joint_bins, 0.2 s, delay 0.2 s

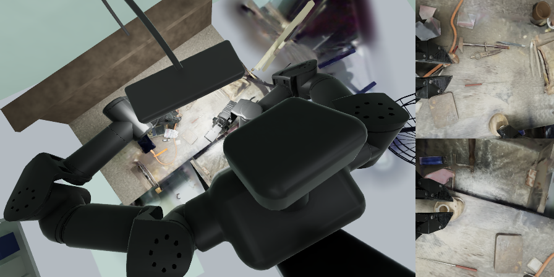R joints -48 -33 97 -136 28 78 69, 213 -9 60, -7 15 -99, 91 42 1, 20. L joints -87 60 -105 -125 50 53 -24, 359 156 119, 5 -33 -94, -99 -15 0, 24. Camera 129 91 854, 7 -4 -100, -44 -90 0

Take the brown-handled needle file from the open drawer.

129 128 128 129 128 126 127 0 128 128 128 128 128 128 128 59
